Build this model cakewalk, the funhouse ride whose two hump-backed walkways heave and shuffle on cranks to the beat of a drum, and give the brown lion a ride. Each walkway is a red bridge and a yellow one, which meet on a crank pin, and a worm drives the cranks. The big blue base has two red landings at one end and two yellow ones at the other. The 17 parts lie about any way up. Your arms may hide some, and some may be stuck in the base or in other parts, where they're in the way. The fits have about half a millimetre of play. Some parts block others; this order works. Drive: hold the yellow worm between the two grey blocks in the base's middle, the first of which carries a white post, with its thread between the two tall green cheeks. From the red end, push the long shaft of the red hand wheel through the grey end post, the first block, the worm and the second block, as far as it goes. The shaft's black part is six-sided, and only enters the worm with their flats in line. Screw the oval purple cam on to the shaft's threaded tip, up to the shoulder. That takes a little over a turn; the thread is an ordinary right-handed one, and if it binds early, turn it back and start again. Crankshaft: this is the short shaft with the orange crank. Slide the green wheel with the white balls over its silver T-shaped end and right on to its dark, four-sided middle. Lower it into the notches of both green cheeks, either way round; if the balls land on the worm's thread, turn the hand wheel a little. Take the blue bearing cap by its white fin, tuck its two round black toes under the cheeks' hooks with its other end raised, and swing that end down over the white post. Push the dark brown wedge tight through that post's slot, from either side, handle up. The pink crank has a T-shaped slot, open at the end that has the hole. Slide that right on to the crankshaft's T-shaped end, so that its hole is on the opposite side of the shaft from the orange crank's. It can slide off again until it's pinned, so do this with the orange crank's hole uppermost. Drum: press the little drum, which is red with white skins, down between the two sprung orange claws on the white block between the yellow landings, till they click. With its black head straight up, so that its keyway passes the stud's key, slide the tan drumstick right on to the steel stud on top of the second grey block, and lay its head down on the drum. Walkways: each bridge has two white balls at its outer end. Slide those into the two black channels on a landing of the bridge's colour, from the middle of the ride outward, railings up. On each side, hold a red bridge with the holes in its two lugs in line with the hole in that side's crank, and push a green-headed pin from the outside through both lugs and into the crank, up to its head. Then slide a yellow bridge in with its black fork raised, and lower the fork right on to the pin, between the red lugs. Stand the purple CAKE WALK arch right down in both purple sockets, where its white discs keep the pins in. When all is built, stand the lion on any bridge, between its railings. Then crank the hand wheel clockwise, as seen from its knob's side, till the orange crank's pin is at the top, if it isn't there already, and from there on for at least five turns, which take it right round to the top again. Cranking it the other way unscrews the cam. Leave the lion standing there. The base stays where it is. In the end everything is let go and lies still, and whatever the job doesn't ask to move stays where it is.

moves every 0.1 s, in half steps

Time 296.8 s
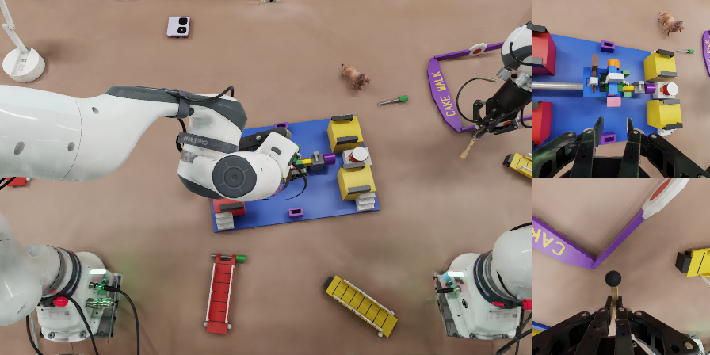C569 R649742374474590465578498438007e642599313 L514719333529589534594466509035e401596291

R448498550500504490493 L503516485514496508500
R448498561502506489493 L510516490515496505500
R440496572504506487493 L517518491518496507500
R449500565502506489493 L521514494515496505500
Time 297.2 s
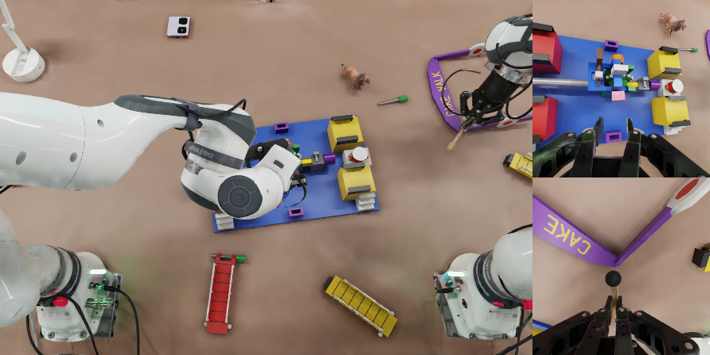C569 R641740381478592468577496436007e639599313 L513721330525589538595470508035e403596290

R445502565502506489493 L532520488522496506500
R444504568504506487493 L540526484526498507500
R437504575503506485493 L547532477530496511500
R447510563502504487493 L545528479526498507500
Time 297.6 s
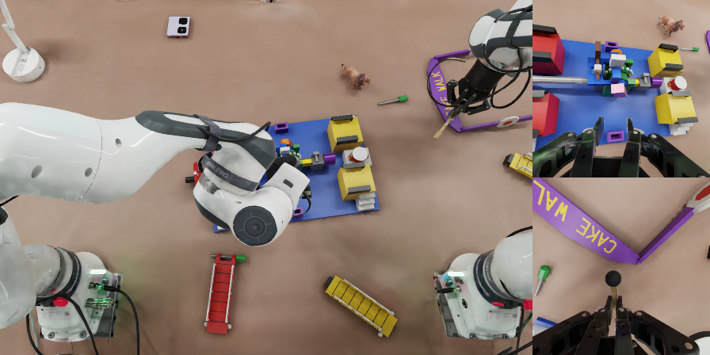C569 R632737388482594472575495434007e636599313 L514725326520586547597475505035e407598289

R441512564502504487493 L551530480528498507500
R440514568503506485493 L552530482530498507500
R432514574503508485493 L553532480532498508500
R443516564502506487493 L550526484527498505500
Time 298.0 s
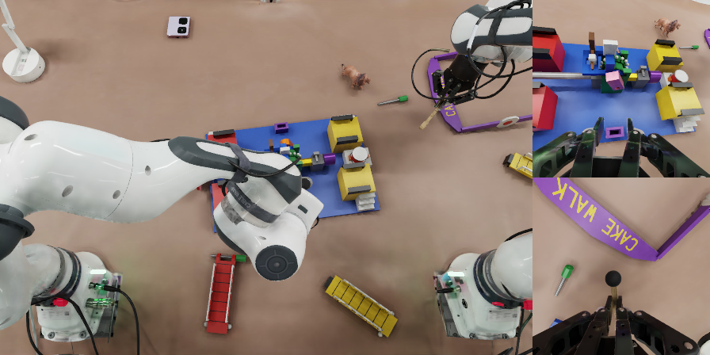C569 R623735395486596476573493432007e633599314 L518729321514582556598482503035e415602288

R439516564502506487493 L552526482529498505500
R438516569503506485493 L554528484532498506500
R429514576505508483493 L555530479534498508500
R439516564503506485493 L552524482529498503500
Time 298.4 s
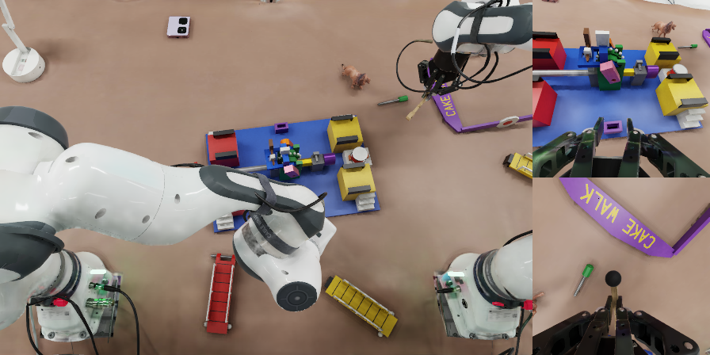C569 R614733402492597479570491429007e630601317 L521733316508575565599489501035e424608286

R433516564503506485493 L555526479529500503500
R431516564503506485493 L556528481531500504500
R424514569505508483493 L557528481536500506500
R436516559503508485493 L554522486531500502500
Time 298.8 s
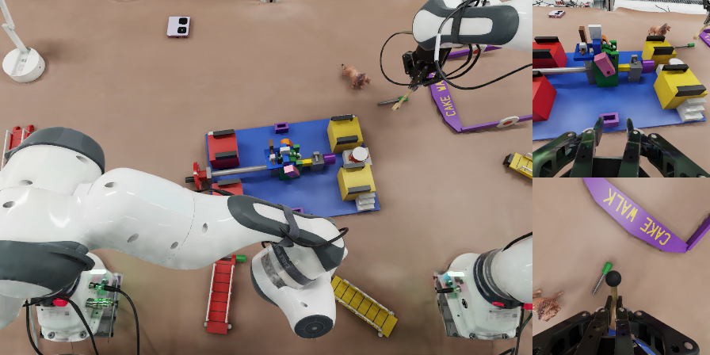C569 R604732409498599484567489427007e626603319 L524737311503568573600495500035e432615283

R429516556503508483493 L557526481533500502500
R427514554505508481493 L558526483535500502500
R417510558506510478493 L561526480537500503500
R432512547503508483493 L556522485533502500500
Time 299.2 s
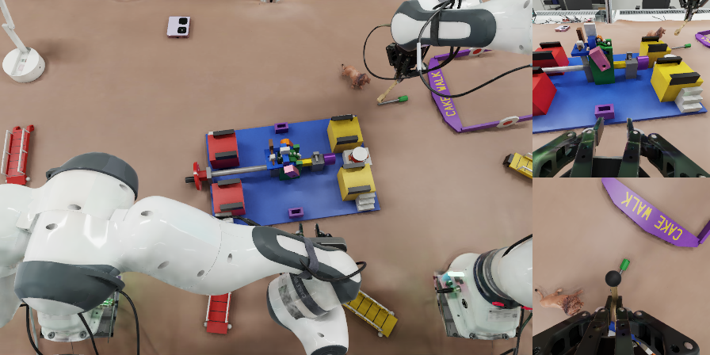C569 R594730415504599489563489424007e621605321 L528742306499560580600501501035e440624278

R429512542503508481493 L550514495526502497500
R427510542504510477493 L542502508519504494500
R419508544505512475493 L536492518515502493500
R430510538504510479493 L530484521513502492500
